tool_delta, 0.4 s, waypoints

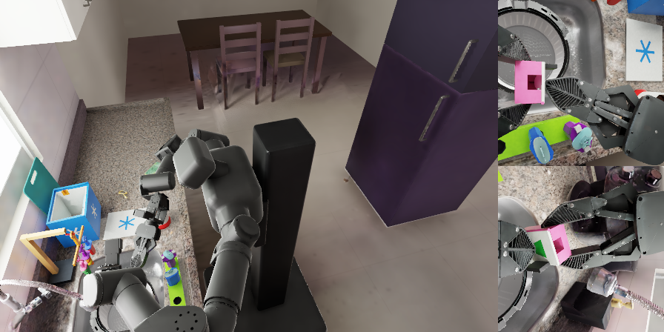R -413 1005 528, -24 43 -87, -96 -1 26, 0. L -407 992 481, -9 87 49, 98 0 18, 47. Camera 1164, 0 69 73, 100 0 0

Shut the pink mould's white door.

R503501471500501500500 L503501500500501500454
